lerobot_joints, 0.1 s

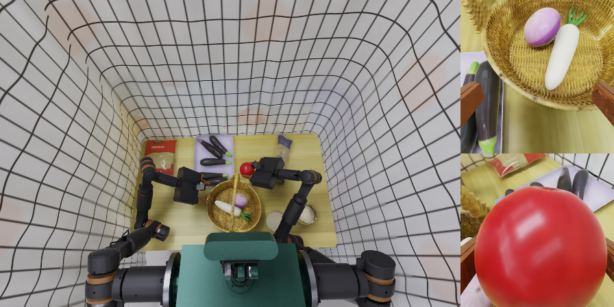R joints 137 -120 -70 -103 16 112 -55, 429 -61 165, 33 74 -59, 86 -49 -14, 67. L joints -121 -95 112 -119 130 -113 -140, 338 132 137, -6 -70 -71, -100 8 1, 72. Camera 68 19 1155, 41 0 -91, -1 -100 -1
{"right_j1.pos": 136.6, "right_j2.pos": -120.0, "right_j3.pos": -69.8, "right_j4.pos": -102.6, "right_j5.pos": 16.1, "right_j6.pos": 112.0, "right_j7.pos": -54.8, "right_grip.pos": 93, "left_j1.pos": -121.5, "left_j2.pos": -94.8, "left_j3.pos": 111.6, "left_j4.pos": -119.4, "left_j5.pos": 129.7, "left_j6.pos": -112.6, "left_j7.pos": -139.6, "left_grip.pos": 99}

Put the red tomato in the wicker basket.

{"right_j1.pos": 134.2, "right_j2.pos": -118.8, "right_j3.pos": -69.7, "right_j4.pos": -108.8, "right_j5.pos": 21.8, "right_j6.pos": 119.0, "right_j7.pos": -61.4, "right_grip.pos": 86, "left_j1.pos": -121.5, "left_j2.pos": -94.8, "left_j3.pos": 111.6, "left_j4.pos": -119.4, "left_j5.pos": 129.7, "left_j6.pos": -112.6, "left_j7.pos": -139.6, "left_grip.pos": 100}
